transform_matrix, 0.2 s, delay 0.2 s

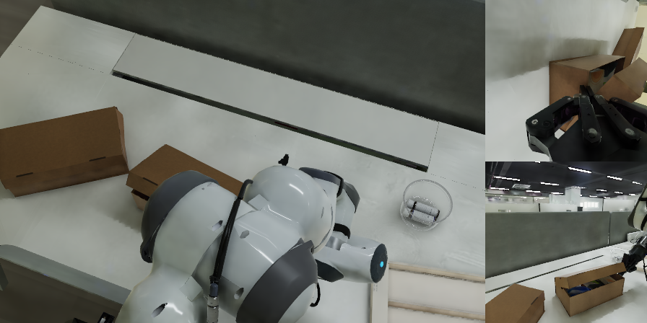R 439 -15 97, 14 76 -64, 8 63 77, 0. Camera -11 -160 1253, 47 17 -86, 34 -94 0
matrix: -0.987 0.077 0.141 0.439 0.158 0.633 0.758 -0.015 -0.032 0.770 -0.637 0.097; gripper: 0.000

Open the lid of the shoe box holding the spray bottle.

matrix: -0.986 0.059 0.156 0.452 0.155 0.673 0.724 -0.009 -0.062 0.738 -0.672 0.150
